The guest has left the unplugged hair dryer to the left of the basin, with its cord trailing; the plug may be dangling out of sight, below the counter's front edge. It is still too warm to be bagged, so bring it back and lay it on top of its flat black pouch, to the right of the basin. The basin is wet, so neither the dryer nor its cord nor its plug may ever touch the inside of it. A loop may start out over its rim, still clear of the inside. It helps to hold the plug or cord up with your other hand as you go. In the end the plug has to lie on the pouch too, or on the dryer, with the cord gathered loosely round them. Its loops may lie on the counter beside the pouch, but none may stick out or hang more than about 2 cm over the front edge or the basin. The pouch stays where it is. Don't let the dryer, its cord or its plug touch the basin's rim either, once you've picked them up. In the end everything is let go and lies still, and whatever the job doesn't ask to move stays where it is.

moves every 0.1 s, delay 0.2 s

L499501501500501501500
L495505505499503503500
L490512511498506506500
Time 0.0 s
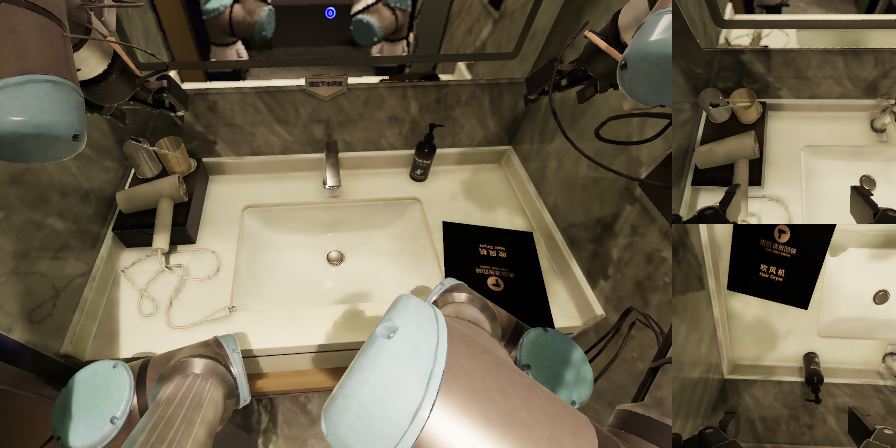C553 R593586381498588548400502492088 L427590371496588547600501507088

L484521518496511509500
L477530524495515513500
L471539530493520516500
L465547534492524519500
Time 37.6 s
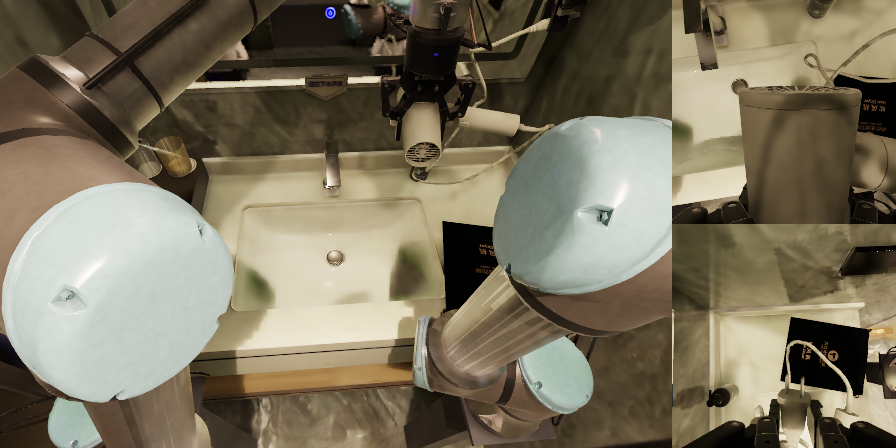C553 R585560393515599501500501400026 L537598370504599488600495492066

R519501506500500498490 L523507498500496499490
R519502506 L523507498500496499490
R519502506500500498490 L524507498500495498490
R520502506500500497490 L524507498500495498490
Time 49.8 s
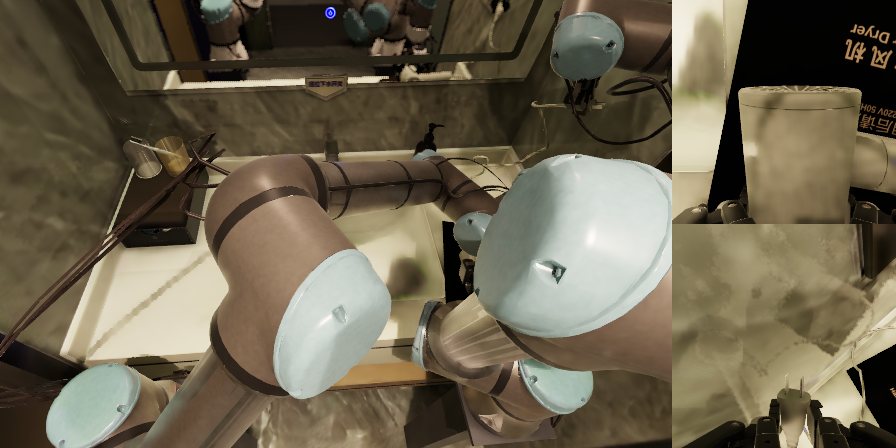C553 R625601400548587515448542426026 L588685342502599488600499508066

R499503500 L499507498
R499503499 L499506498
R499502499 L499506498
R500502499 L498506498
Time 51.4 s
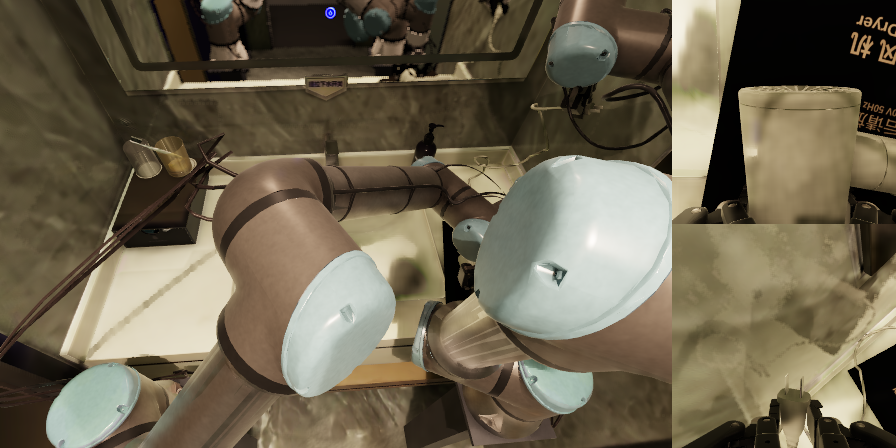C553 R625603400549586516447543427026 L588689341501599488600500508066

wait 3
L499499500
L498499500
L497499500
L496499500
L496499501
L496498502
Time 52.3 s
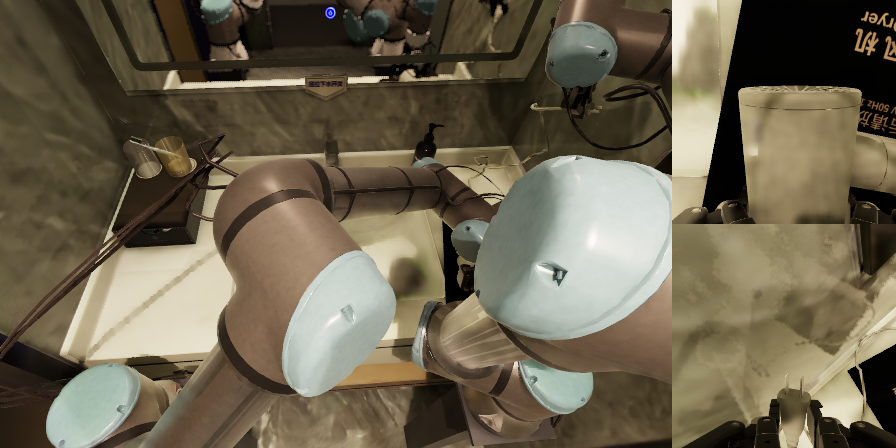C553 R625603400549586516447543427026 L588690341501599487600500508066

L496498502
L497498501
L498499501
hold
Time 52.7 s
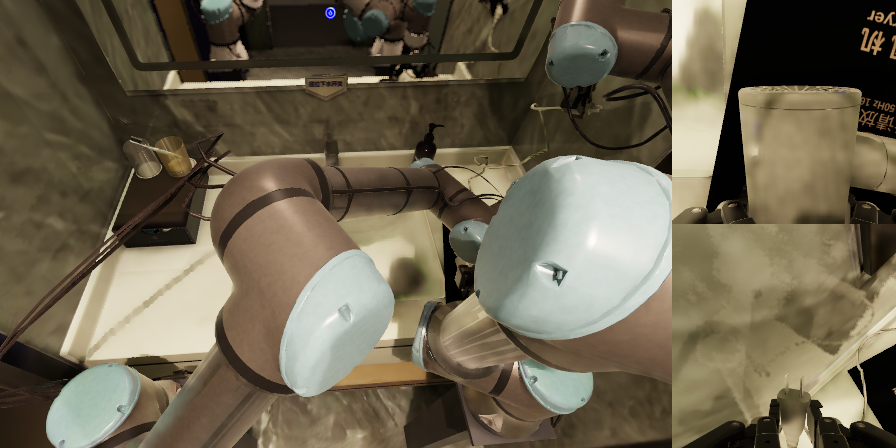C553 R625603400549586516447543427026 L587690341501599487600500508066

L499500501
hold
L500500502
L500501502
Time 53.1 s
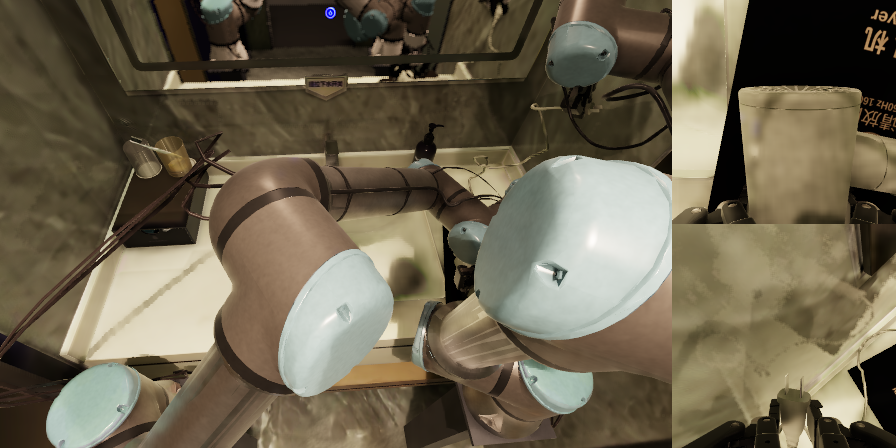C553 R625603400549586516447543427026 L586691341501599487600500508066

L500500500
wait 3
L500500500500500500522
L500499500500500500522
L500487502500500498522
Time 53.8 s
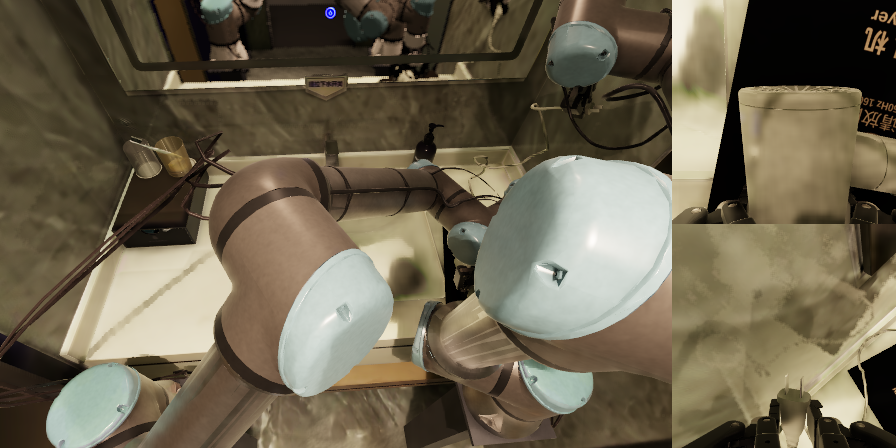C553 R625603400549586516447543427026 L586691341501599487600500508066

L500474503500500496522
L499459505500500490522
L497449507501500485508
L491440510501500479500
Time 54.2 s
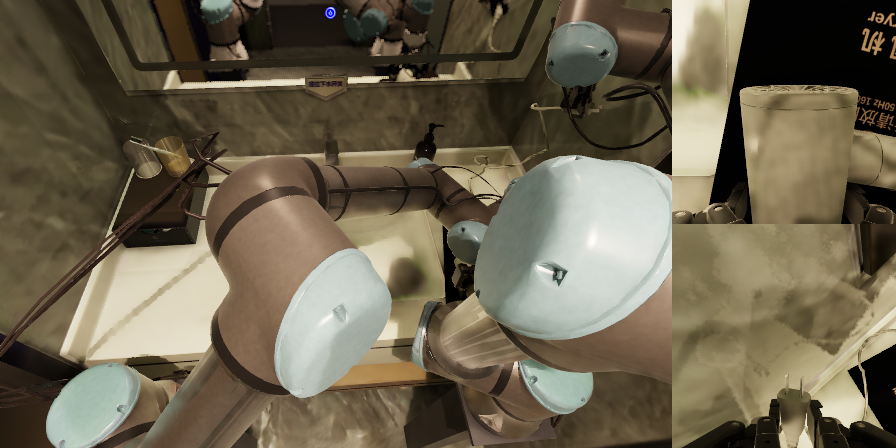C553 R625603400549586516447543427026 L586689341502599487600499508084

L485434512501500475500
L486448510501500480500
L488463507501500486500
L493479504501500492500
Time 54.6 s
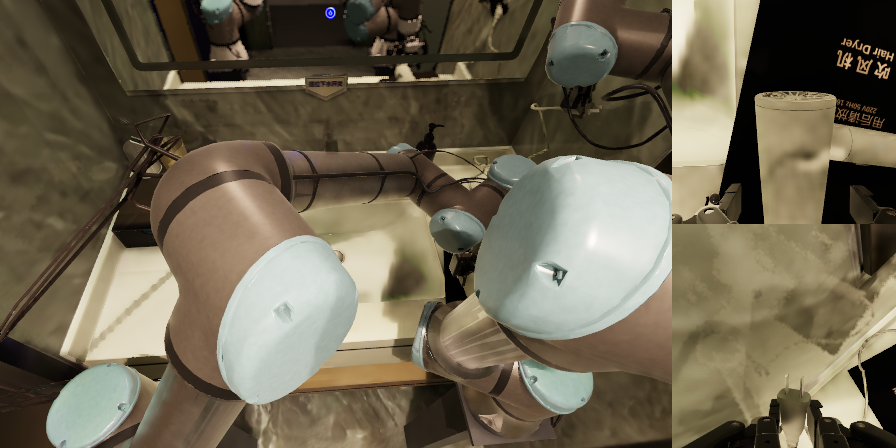C553 R625603400549586516447543427026 L584675343517598488598484508087

L496489503501500496500
L498495502
L499497502
L500498501
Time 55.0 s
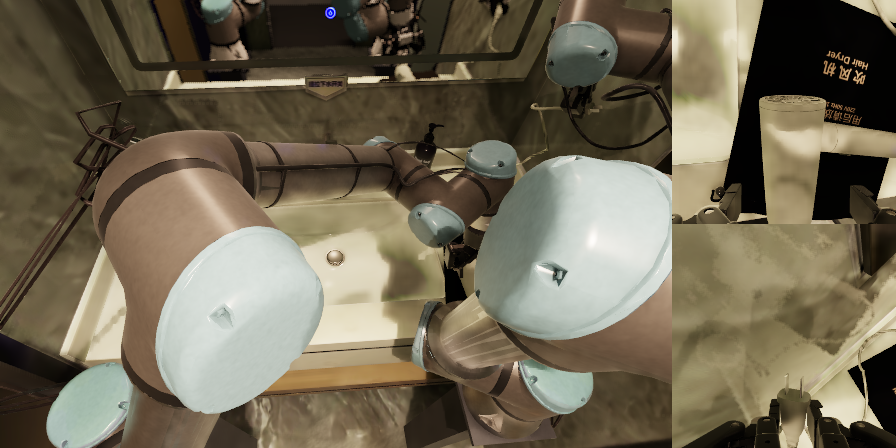C553 R625603400549586516447543427026 L582669344526596489596475507087

hold
hold
hold
hold
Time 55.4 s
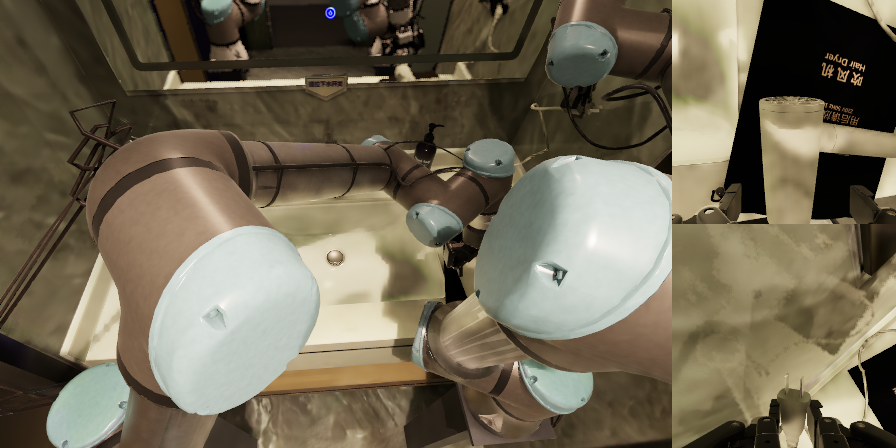C553 R625603400549586516447543427026 L582668344527596489596474507087

L490492510499500498500
L463471533500499491500
L425443560501498483500
L430448555502498484500
L401432565505497478500
L422448546505497483500
L403441547509497479500
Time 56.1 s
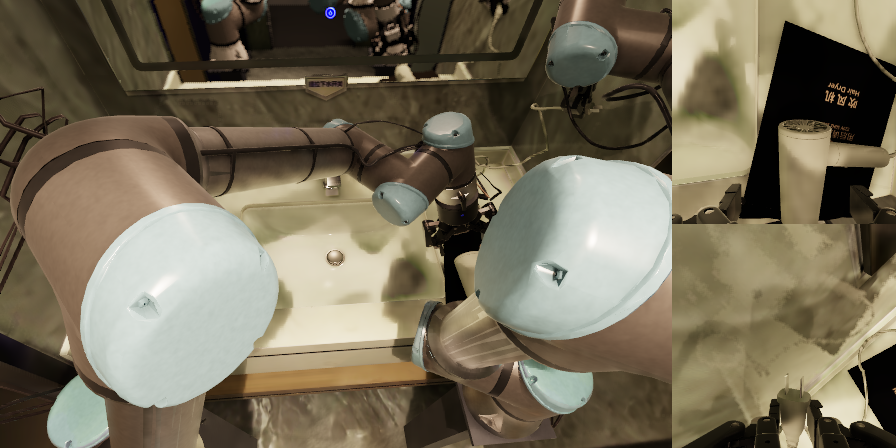C553 R625603400549586516447543427026 L569658355536593490593464508087

L398442540511496478500
L407449532512497480500
L430463521509497486500
L456478511506498491500
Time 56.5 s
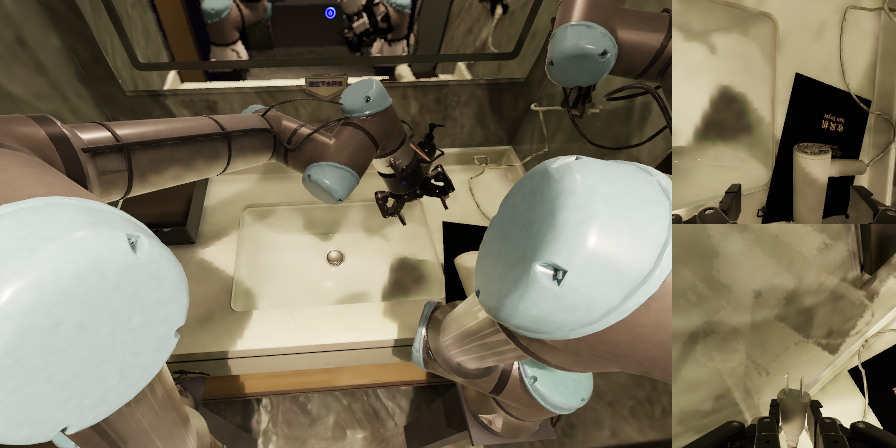C553 R625603400549586516447543427026 L547644366551586497586449508087

L476489505504499495500
L489496502
L495498501
L498500500
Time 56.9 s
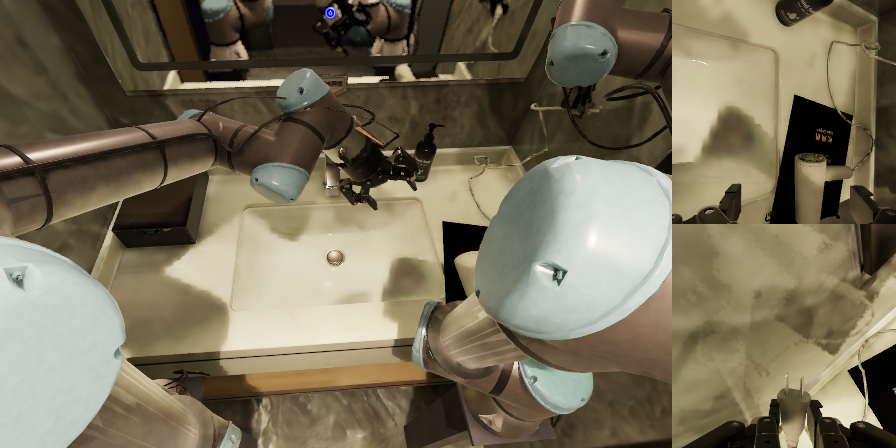C553 R625603400549586516447543427026 L534637370559580504580441506087

hold
hold
hold
hold
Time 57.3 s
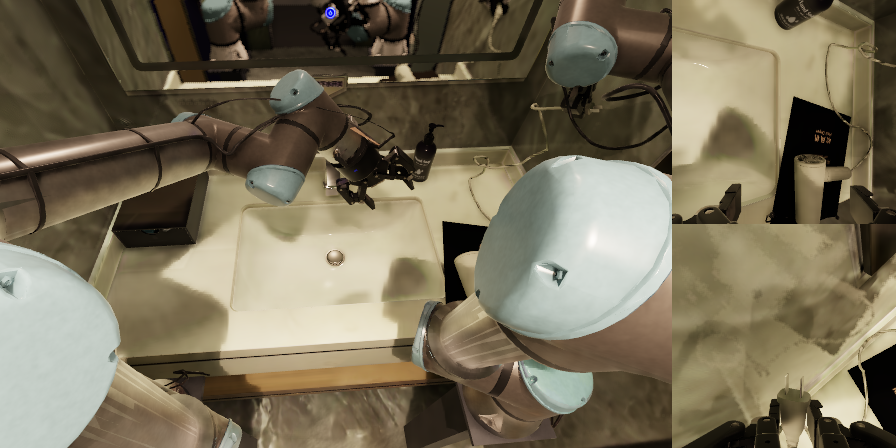C553 R625603400549586516447543427026 L533636370560580504580440505087

hold
R500495491
R500484468500501501490
R498471437501502501490
R493462407501502502490
R486460389502502502490
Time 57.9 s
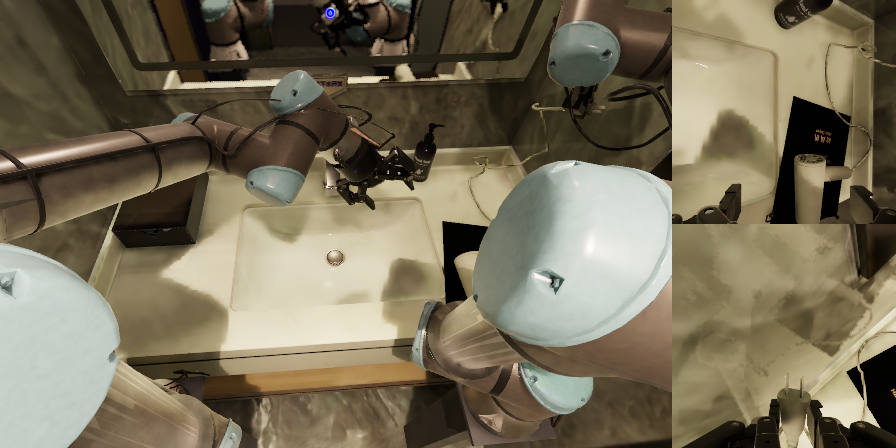C553 R625602398548586516447543427026 L533636370560580504580440505087

R480465388502502502490
R479475407
R483485436
R489493462
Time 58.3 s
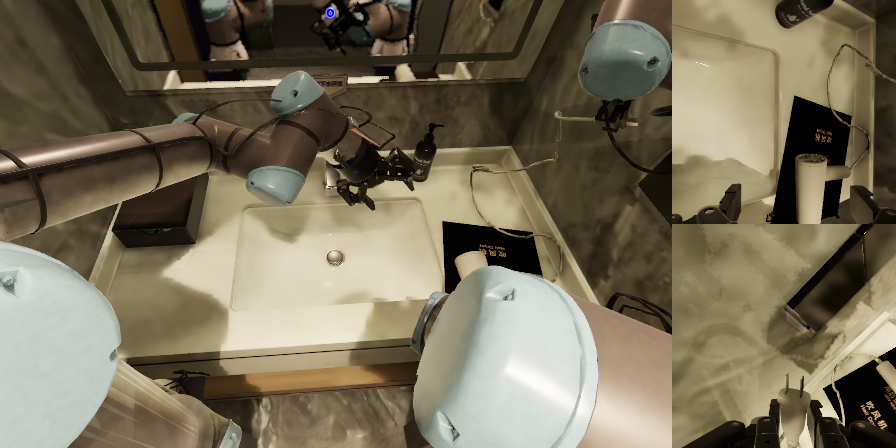C553 R624592374547587516445543428026 L533637370560580504580440505087

R494497480
R497499490
R498499495
R499500498
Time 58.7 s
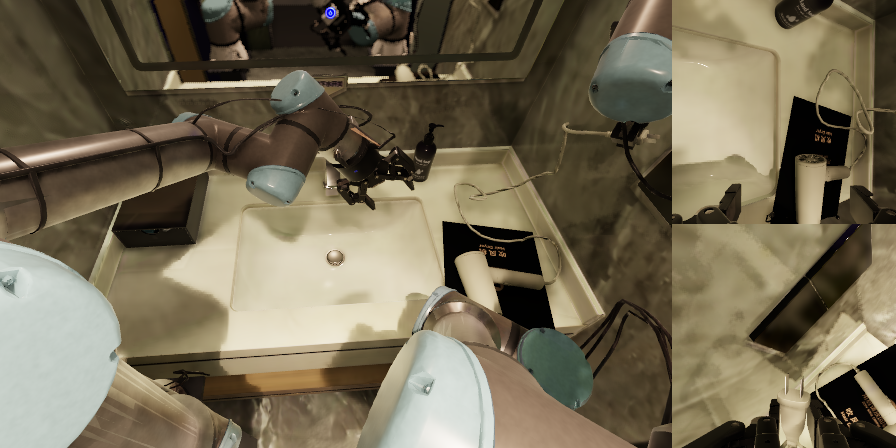C553 R621589362547587516445543429026 L533637370560580504580440505087

hold
hold
hold
hold
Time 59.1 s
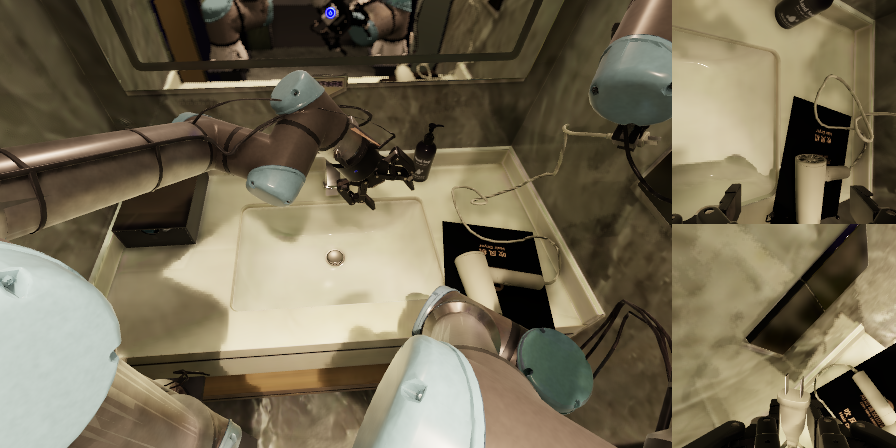C553 R620589361547587516444543429026 L533637370560580504580440505087

R502508504500501501490
R506532512501502504490
R511567522502504509490
R514605528503507514490
R512640529504509518490
R509617522503508515490
